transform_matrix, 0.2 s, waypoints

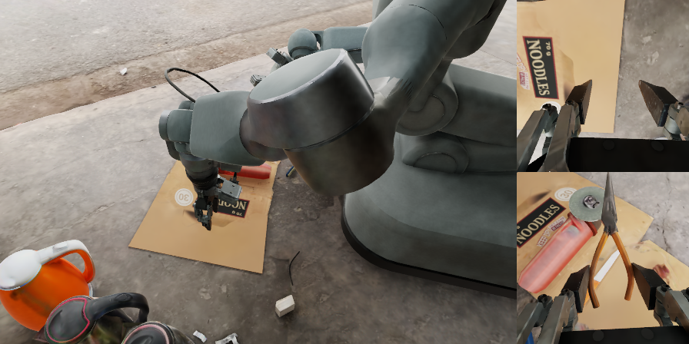R 413 -132 171, 52 38 -76, 64 -76 6, 51. L 380 342 198, -1 0 -100, -6 100 0, 56. Camera 149 762 869, 17 -66 -73, -97 -24 -1
right matrix: 0.558 0.644 0.523 0.413 0.524 -0.762 0.380 -0.132 0.644 0.062 -0.763 0.171; gripper: 0.051
left matrix: -0.998 -0.057 -0.007 0.380 -0.057 0.998 0.001 0.342 0.007 0.002 -1.000 0.198; gripper: 0.056

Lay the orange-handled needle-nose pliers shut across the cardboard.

right matrix: 0.510 0.654 0.559 0.432 0.496 -0.754 0.430 -0.110 0.703 0.058 -0.709 0.189; gripper: 0.008
left gripper: 0.057
